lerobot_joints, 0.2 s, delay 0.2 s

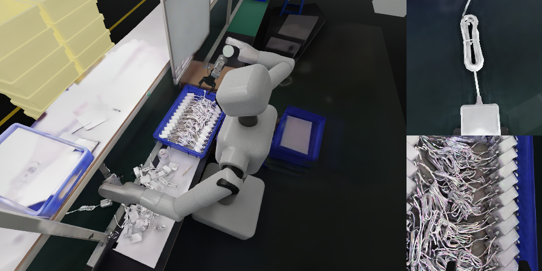R joints -72 66 77 -118 26 -6 72, 296 -345 266, 35 52 -78, 91 -1 41, 60. L joints -41 26 19 -54 1 48 -41, 623 287 21, 51 -24 -82, -44 -90 -1, 35. Camera 8 482 1102, 18 -51 -84, -94 -34 0
{"right_j1.pos": -72.5, "right_j2.pos": 65.7, "right_j3.pos": 77.5, "right_j4.pos": -118.4, "right_j5.pos": 26.4, "right_j6.pos": -5.5, "right_j7.pos": 71.8, "right_grip.pos": 86, "left_j1.pos": -40.6, "left_j2.pos": 25.6, "left_j3.pos": 19.2, "left_j4.pos": -54.1, "left_j5.pos": 1.2, "left_j6.pos": 48.3, "left_j7.pos": -41.3, "left_grip.pos": 51}

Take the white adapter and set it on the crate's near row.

{"right_j1.pos": -72.5, "right_j2.pos": 65.9, "right_j3.pos": 77.3, "right_j4.pos": -118.8, "right_j5.pos": 25.9, "right_j6.pos": -5.9, "right_j7.pos": 71.3, "right_grip.pos": 86, "left_j1.pos": -38.6, "left_j2.pos": 27.1, "left_j3.pos": 18.4, "left_j4.pos": -57.5, "left_j5.pos": 0.8, "left_j6.pos": 49.4, "left_j7.pos": -41.9, "left_grip.pos": 0}
